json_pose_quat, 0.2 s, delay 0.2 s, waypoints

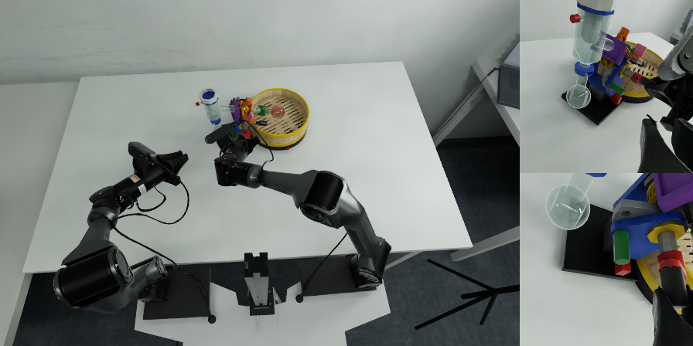R 382 31 128, 77 -17 -62, 21 -85 49, 15. L 296 200 205, 68 -68 -27, -64 -74 22, 15. Camera -144 -4 924, 46 -1 -89, -6 -100 -1
{"right": {"position": [0.382, 0.031, 0.128], "rotation": [0.188, 0.876, 0.203, 0.395], "gripper": 0.015}, "left": {"position": [0.296, 0.200, 0.205], "rotation": [0.293, 0.769, -0.215, 0.526], "gripper": 0.015}}

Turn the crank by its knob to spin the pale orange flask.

{"right": {"position": [0.383, 0.029, 0.130], "rotation": [0.192, 0.875, 0.199, 0.397], "gripper": 0.010}, "left": {"position": [0.295, 0.200, 0.205], "rotation": [0.293, 0.768, -0.218, 0.525], "gripper": 0.016}}
